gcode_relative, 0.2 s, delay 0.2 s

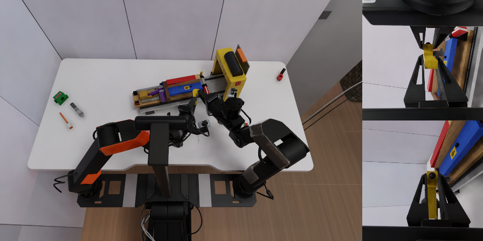R 321 -131 169, 80 58 -15, -5 -19 -98, 15. L 288 -110 167, 91 -42 3, -7 -21 -97, 15. Camera -178 -37 896, 46 -2 -89, -1 -100 2

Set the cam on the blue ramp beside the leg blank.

T1 G91 G1 X0.0 Y0.0 Z0.0 A0.0 B0.0 C0.0 S31.2
T2 G91 G1 X0.1 Y-0.1 Z-0.4 A0.0 B0.0 C0.1 S0.0
